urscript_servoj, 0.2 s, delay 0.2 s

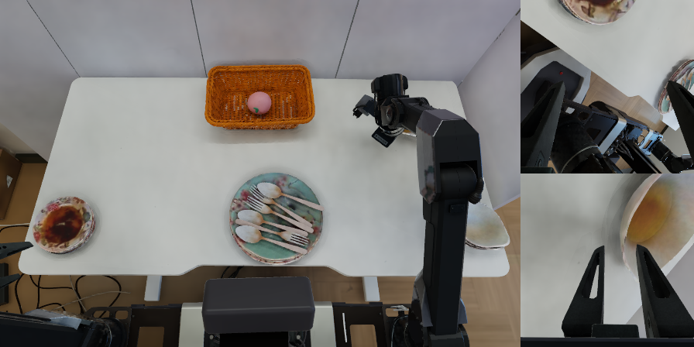R joints 4 143 -100 26 -25 -46, 511 -370 57, 39 -40 -83, 58 -59 56, 27. L joints 73 103 -56 60 -35 28, 141 475 154, 47 -40 -79, 60 -51 62, 85. Camera 2 -2 856, 43 -1 -90, -1 -100 0
servoj([0.0747, 2.4946, -1.7498, 0.4513, -0.4319, -0.7975]) # right
rq_move(184) # right
servoj([1.2717, 1.8008, -0.9849, 1.0521, -0.6045, 0.4887]) # left
rq_move(32) # left

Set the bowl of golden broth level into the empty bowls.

servoj([0.0520, 2.5614, -1.7816, 0.4157, -0.4255, -0.8181]) # right
rq_move(255) # right
rq_move(31) # left
